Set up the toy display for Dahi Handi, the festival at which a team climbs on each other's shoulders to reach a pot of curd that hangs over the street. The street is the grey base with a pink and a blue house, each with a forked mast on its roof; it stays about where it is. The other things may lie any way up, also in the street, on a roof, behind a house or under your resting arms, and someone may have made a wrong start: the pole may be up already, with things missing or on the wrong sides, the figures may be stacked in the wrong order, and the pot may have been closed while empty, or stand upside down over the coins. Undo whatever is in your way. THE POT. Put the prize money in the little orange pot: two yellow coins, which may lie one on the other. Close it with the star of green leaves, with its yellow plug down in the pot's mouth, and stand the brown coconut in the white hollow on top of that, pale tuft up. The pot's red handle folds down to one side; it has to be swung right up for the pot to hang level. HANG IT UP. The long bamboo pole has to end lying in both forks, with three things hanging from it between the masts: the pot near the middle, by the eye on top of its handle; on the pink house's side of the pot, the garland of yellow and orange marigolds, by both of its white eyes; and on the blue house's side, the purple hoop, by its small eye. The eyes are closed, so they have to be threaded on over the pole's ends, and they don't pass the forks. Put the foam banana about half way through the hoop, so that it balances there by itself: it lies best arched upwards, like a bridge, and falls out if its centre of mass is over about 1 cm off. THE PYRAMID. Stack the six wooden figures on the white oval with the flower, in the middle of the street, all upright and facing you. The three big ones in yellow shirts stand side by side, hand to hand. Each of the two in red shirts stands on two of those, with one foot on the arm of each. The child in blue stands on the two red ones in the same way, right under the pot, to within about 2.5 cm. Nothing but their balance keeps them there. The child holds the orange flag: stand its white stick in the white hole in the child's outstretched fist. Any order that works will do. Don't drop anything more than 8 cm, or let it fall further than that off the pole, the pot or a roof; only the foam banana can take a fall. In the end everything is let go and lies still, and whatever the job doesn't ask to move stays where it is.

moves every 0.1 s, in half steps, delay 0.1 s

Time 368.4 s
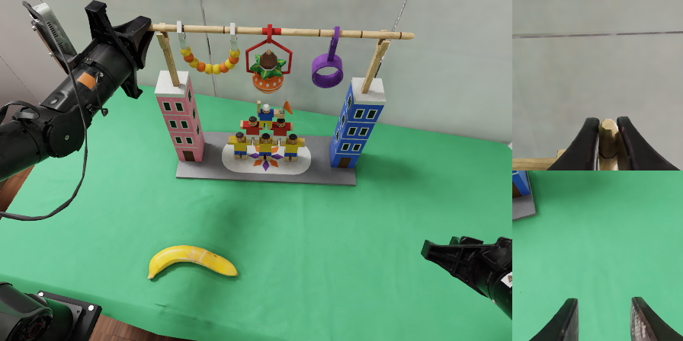C559 R570619292518579559594504466029 L456590375536502593502400501009

L500526498
L498520498
L500516500
L500512500
L500512500
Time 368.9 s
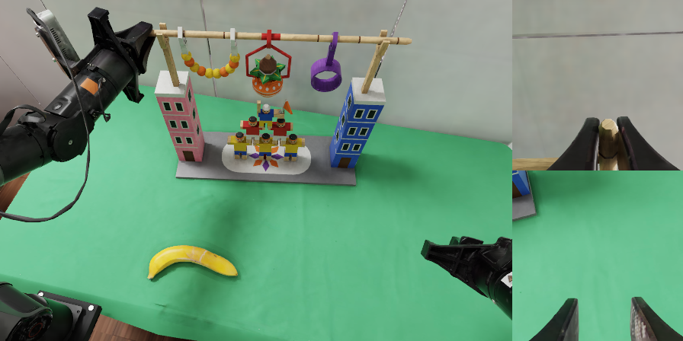C559 R570619292518579559594504466029 L456592375536502593502400501009

L500512498
L500512498
L500510498
L500508500
L500508500
L502506500
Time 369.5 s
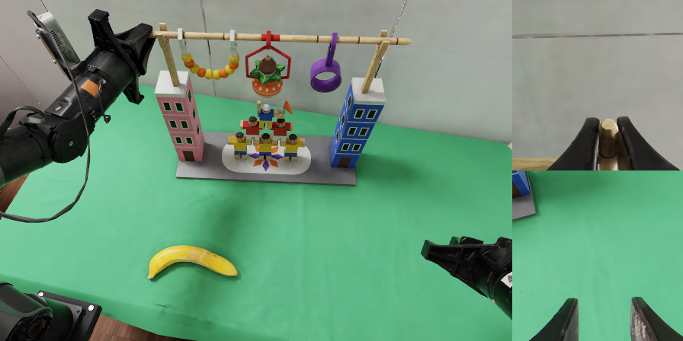C559 R570619292518579559594504466029 L455592375536502593502400502009

L502504500
hold
hold
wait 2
L500498500500500500526
L500498500500500500526
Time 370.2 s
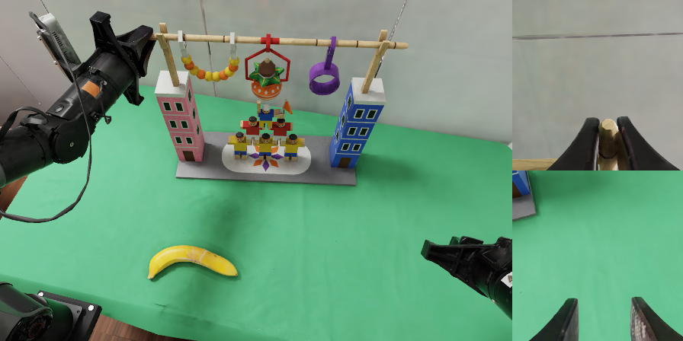C559 R570619292518579559594504466029 L455593375536503593502400502016

L500498500500500500518
hold
L500504500
L500504500
L500504498
L493506479
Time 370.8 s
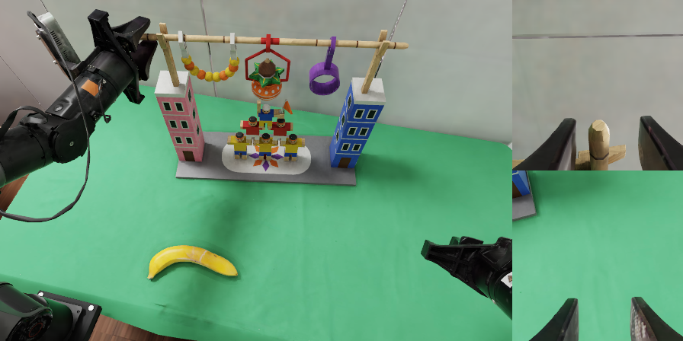C559 R570619292518579559594504466029 L455592375536502593501400501034

L485508458
L479512443
L478516437497502503500
L486526446480506504500
L494536454465508508500
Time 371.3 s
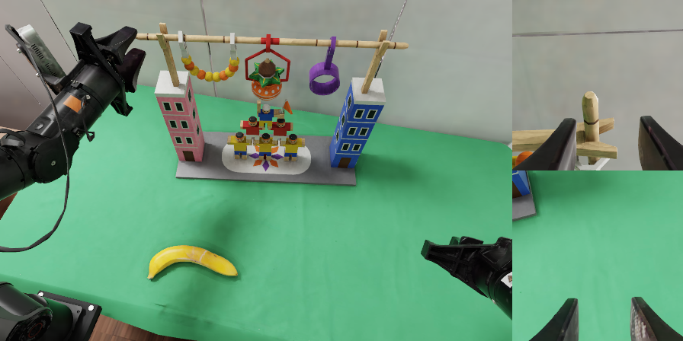C559 R570619292518579559594504466029 L451591365536501593501400501034

L507558457455510508507
L515570456451512511507
L521580454453512509507
L524584452452512507500
L519562465466508504500
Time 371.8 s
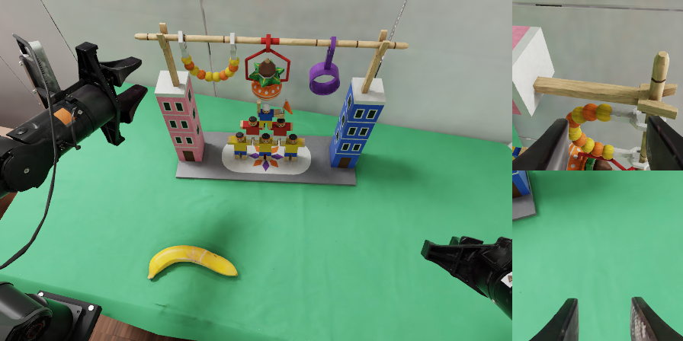C559 R570619292518579559594504466029 L453604356541531586510405530044

L520564463466508504500
L522570460464510506500
L520564463468508505500
L521570458466508505507
L523580456462508506507
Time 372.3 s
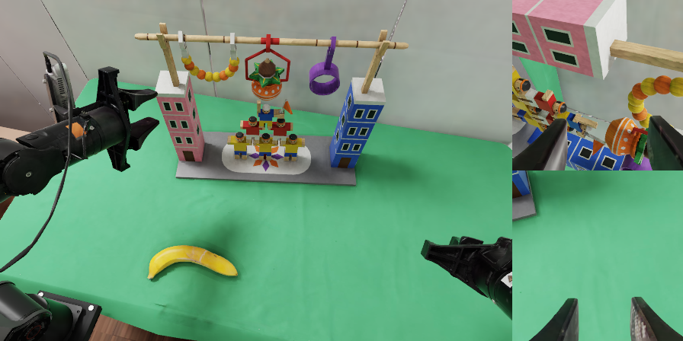C559 R570619292518579559594504466029 L457614348545548576514413547048

L519578459465508508500
L519584455463510510500
L522588450459510511500
L521580454463508510500
L522582450463508510507
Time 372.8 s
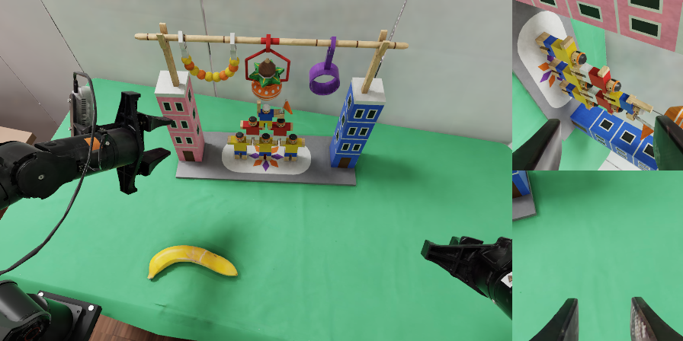C559 R570619292518579559594504466029 L461626340546565561522425563051

L523584446461508511507
L518576451465508510500
L518578445461506511500
L519582440460506513500
L516574445464506512500
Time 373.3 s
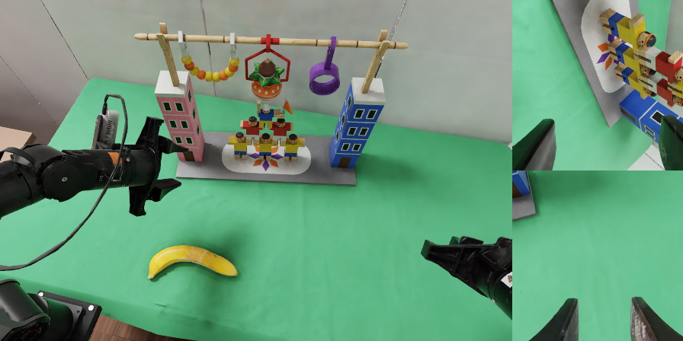C559 R570619292518579559594504466029 L465638330545578543530441575057

L518572443464506512500
L521572438462506513500
L518564443464506512500
L517564441464504512500
L520566436462504513500
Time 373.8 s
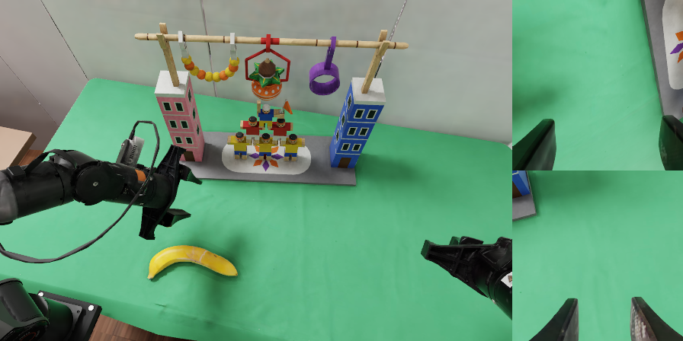C559 R570619292518579559594504466029 L469650320540588524537460584057

L519560440466504512500
L519560436464504512500
L519558436464504514500
L517554439466504514500
L508538455476502510500
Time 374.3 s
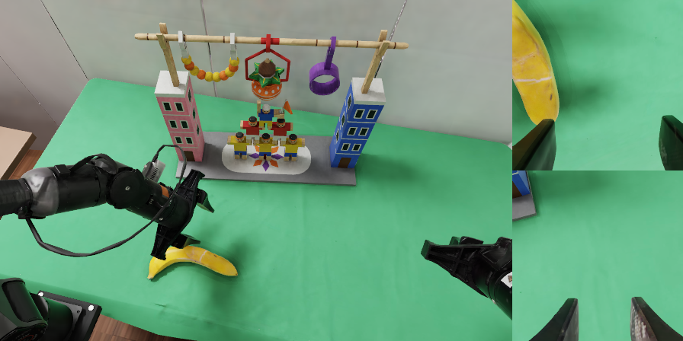C559 R570619292518579559594504466029 L473660309534594504543481588057

L505534460477500509500
L505532460479500509500
L505530460480502511500
L502528463482502510500
L501524467483500508500
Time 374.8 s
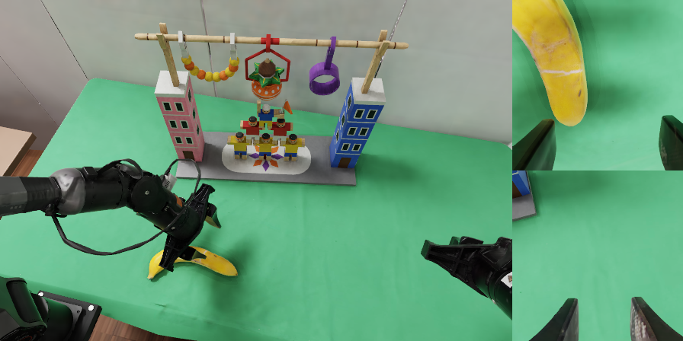C559 R570619292518579559594504466029 L475665304531595495544490589057

L499522469483500508500
L499522469485500507500
L499520469485500507500
L500520471485500507500
L499516476487500507500
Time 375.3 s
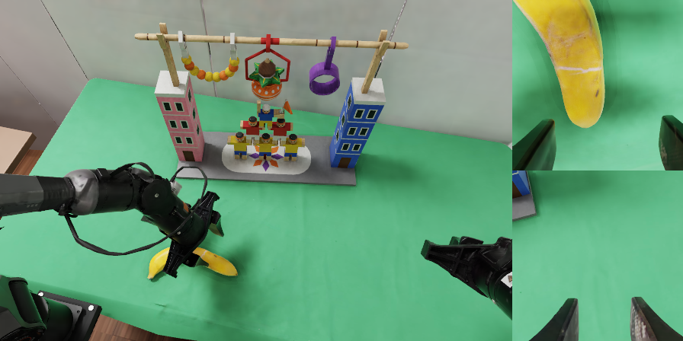C559 R570619292518579559594504466029 L476667301529595490545496589057

L497514478489500507500
L494510481491500504500
L494510483491500504500
L492510483491500504500
L492510483491500506500
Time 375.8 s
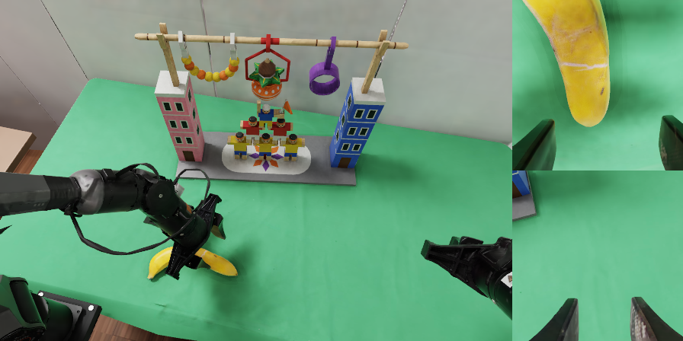C559 R570619292518579559594504466029 L477668300528595488545498589057

L493508487495500505500
L494504491
L497502497
L497502497
L498502498
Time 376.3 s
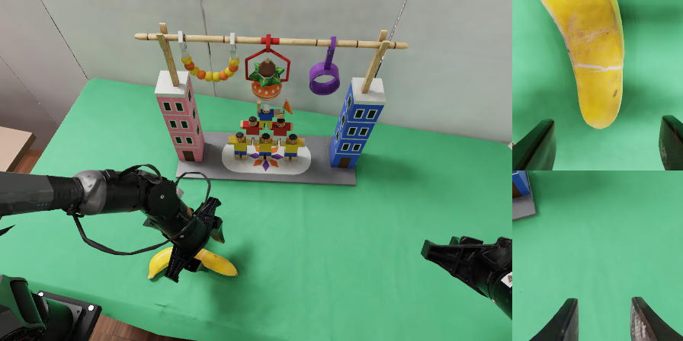C559 R570619292518579559594504466029 L476668299527595486544501590057

hold
hold
hold
hold
hold
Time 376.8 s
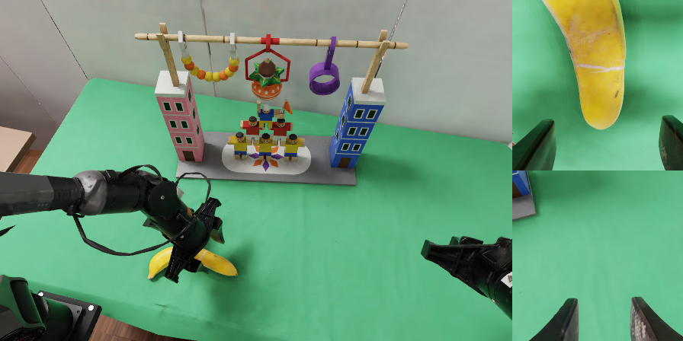C559 R570619292518579559594504466029 L476669298526595486545501590057

L503516497
L509530494498502500500
L511540493
L514536499
L515528501
L513522503
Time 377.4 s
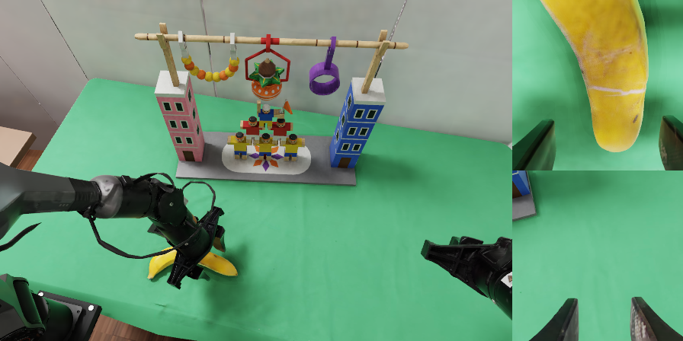C559 R570619292518579559594504466029 L477675296524596483547504588057

L513518503
L511516504
L512512506
L510514506
L509514504
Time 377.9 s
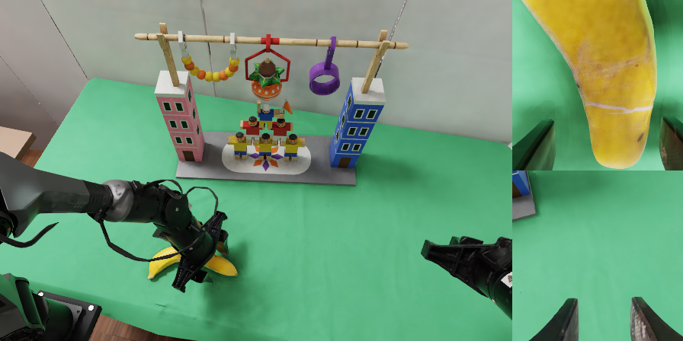C559 R570619292518579559594504466029 L478679295524596483547504588057

L509514504
L507508505
L506504507
L506500507
L506500507
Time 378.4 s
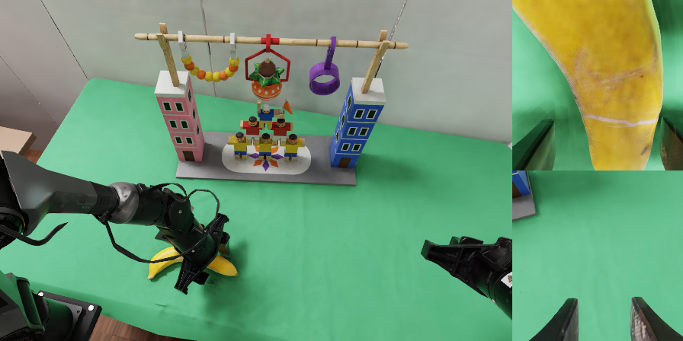C559 R570619292518579559594504466029 L478681295524596483547504588057

L506500507
L506500507
L504500507502500498460
L503500503502500500460
L500500502500500500460
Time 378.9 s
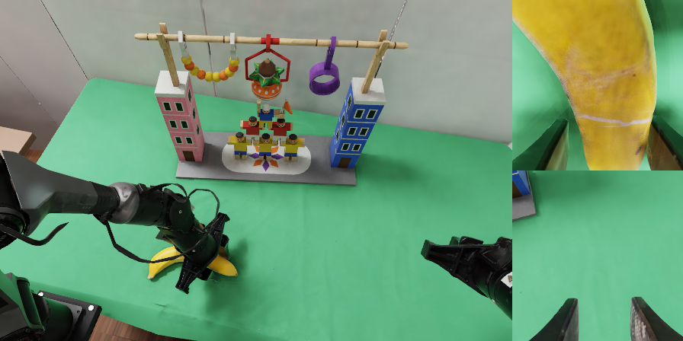C559 R570619292518579559594504466029 L479681295525595484547503588030

L500500502500500500471
L500498502500500500472
L500498502500500500472
L500500502500500500473
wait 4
L500472500
L500446500
L498446500504514499490
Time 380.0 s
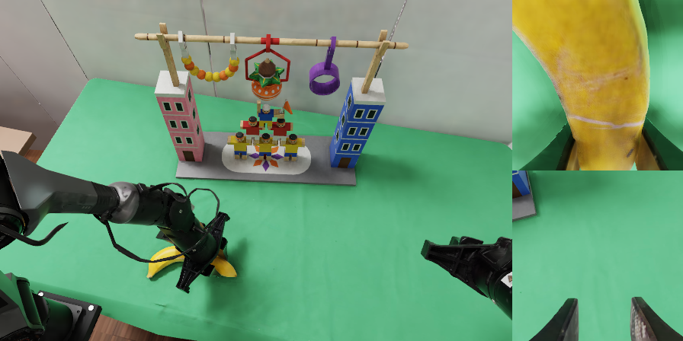C559 R570619292518579559594504466029 L479678296526596485546502589028

L495460497506528499490
L495478497507542496490
L498486498509548496490
L498488502511552495490
L498490502511552495490
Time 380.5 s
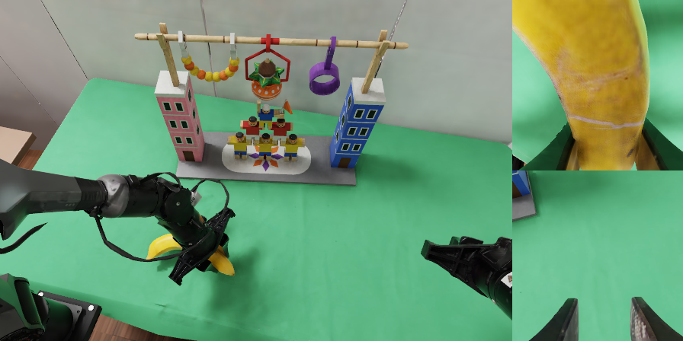C559 R570619292518579559594504466029 L479673296524596484566496575028

L497494505511554495490
L499498504509554496490
L499500506509554496490
L497500507510552498490
R492506510504486491500 L498500509510552498490
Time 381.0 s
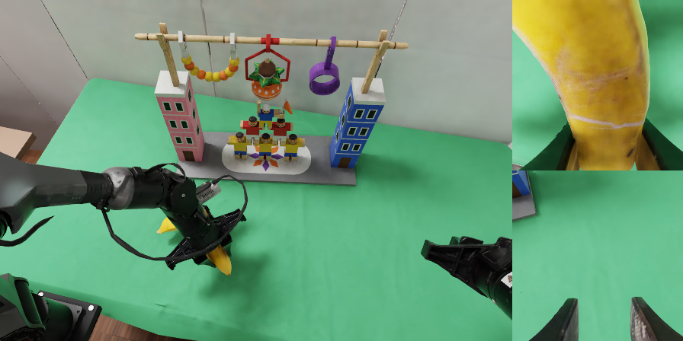C559 R570619292518579559594504466029 L478673298522596484588488547028

R482512520508472482500 L498500509510552498490
R476516528511462475505 L498498511509554496490
R474514532512460473505 L498498511509554496490
R474512532514458470505 L499498513509552496490
R474512532513458468500 L499498515511552495490
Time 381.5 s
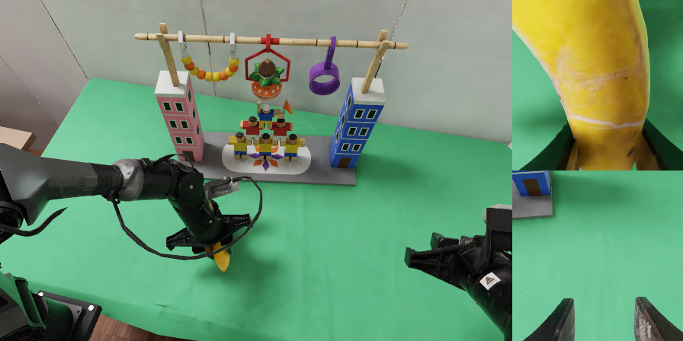C559 R566623297513573567599493487034 L477673301520597483598482512028

R472512531515458468505 L499498515511552495490
R470512529516460470500 L499496515509554496490
R466512530516460470500 L499496515509554496490
R464510531516460470500 L497496515509552496490
R461510529515460468505 L498496517509552496490
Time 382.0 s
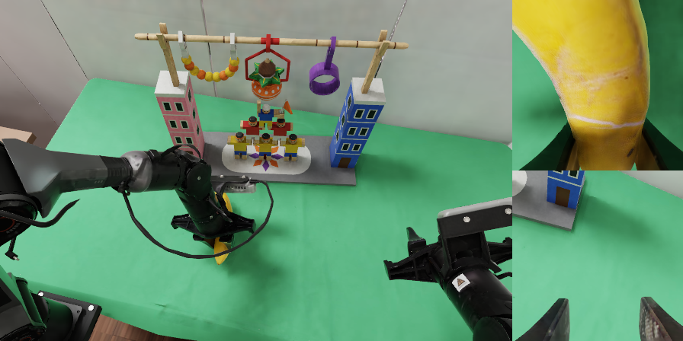C559 R559626302507563577595473514039 L477673306518597484595479476028

R461512527515460468505 L500496516509552496490
R461516527513460468505 L500496518509554496490
R461518527513460466500 L500496518509554496490
R457518526513460468500 L500494518509552496490
R454518525513462468500 L500494516509552496490
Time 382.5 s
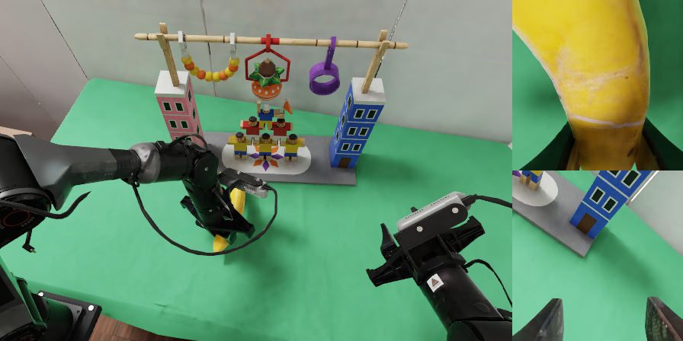C559 R550630306497555584580451535046 L477673311516598485580478444028

R454518523513462468506 L500494516509552496490
R453518521515462468506 L500494518509552496490
R451518519515462468500 L500494518509554496490
R449518520515462466500 L500494518509554496490
R449518518515462466500 L500494518510552498490
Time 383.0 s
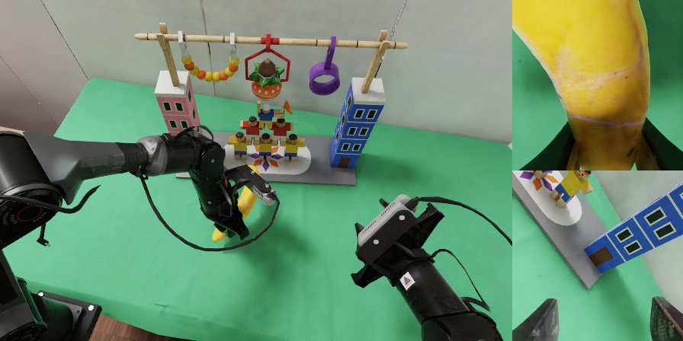C559 R541634310486548586557433547052 L478673317515598486554480418028

R446518516517462465500 L500494520510552498490
R444520515517462465500 L500492520510552498490
R443520513517464465500 L500492520509552496490
R445522510517464465500 L500492520507552496490
R445522510517466467500 L500492520508552498490
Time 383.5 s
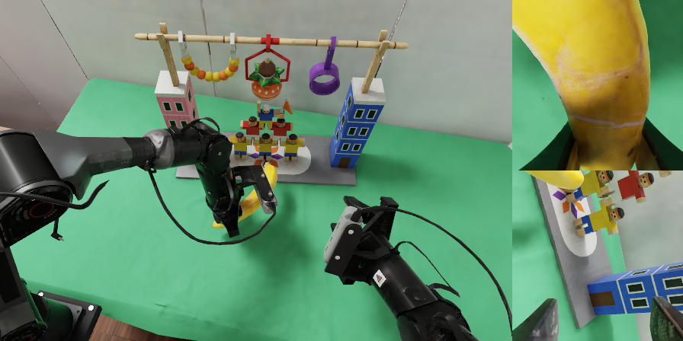C559 R530639313474544586525418551052 L479672323514598488521486403028

R444522508517466467500 L500492520508552498490
R442522507517466467500 L500492520510552498490
R442524507517466465500 L500492520510554498490
R442526507519466467500 L500492520510554498490
R440526505519466467500 L500490520508552498490
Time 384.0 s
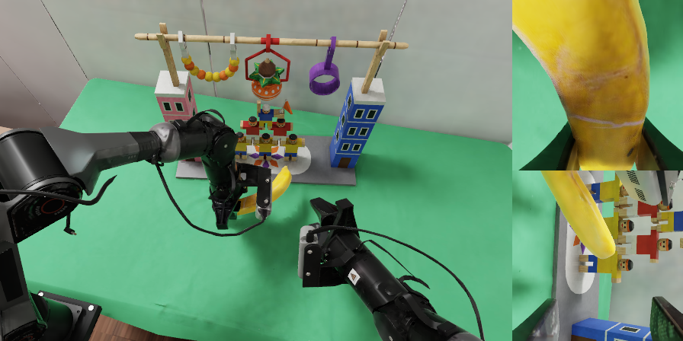C559 R518645314463542582494410543052 L481671329513599490485492401028

R442520507520468469500 L500490520508550498490
R456512506516478478500 L499492515504536499490
R475502508510488490500 L501492514506536499490
R489498507505496497500 L502492516506540499490
R495496507 L502492518508548500490
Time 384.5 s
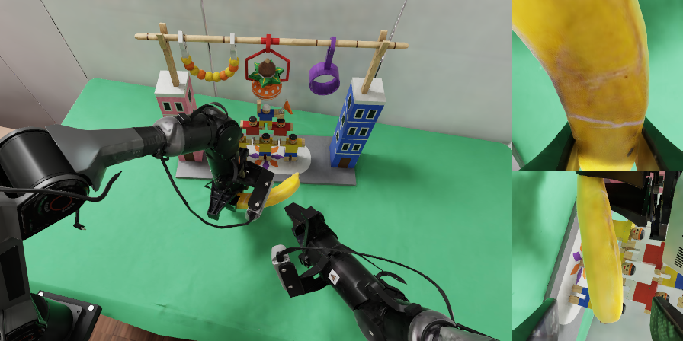C559 R512648314456541580476409534052 L483670334512599492458498409028

R495498507 L502490520508552500490
R495498505 L499492513504536501490
R495496505 L498492511504532501490
R497496505 L498494511504530499490
L501494512504532499490
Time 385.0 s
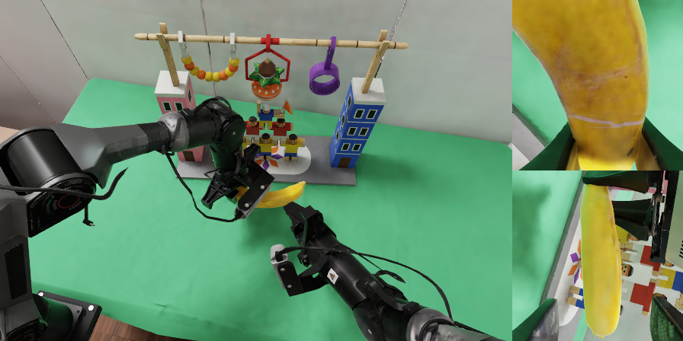C559 R511647314456541580475409533052 L485669338512599493435503424028

L501492512506534501490
L501492514506534501490
L499492513506534501490
L497494507502524502490
L496496501500514502490
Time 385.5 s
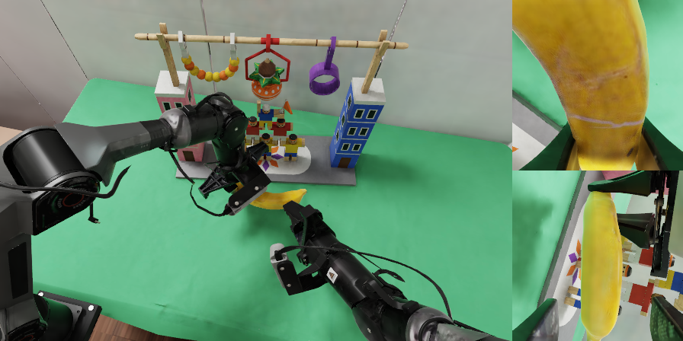C559 R511648314456541580475409533052 L487668342512599495420507440028

L496496499
L495496497
L495496497
L495496497
L496498499
